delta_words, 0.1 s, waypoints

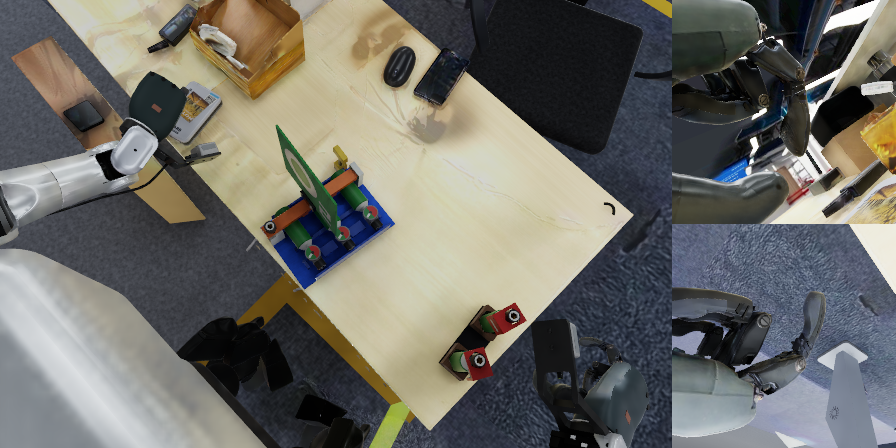R 329 690 15, -15 89 44, 82 -13 56, 52, tips 23 90 131, 2 162 142, -23 94 76, -48 99 82, -69 120 74. L -329 830 514, -23 69 69, -59 46 -66, 18, tips 20 -67 81, 9 -132 136, -18 -102 65, -33 -120 76, -54 -128 64. Camera 901, 0 95 30, 100 0 0

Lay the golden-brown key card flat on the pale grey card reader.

R right 0 tipaway 0 open 4t500500500i500499500 L left 25 up 46 near 34 tipaway 0 open 8t500500500i500501500
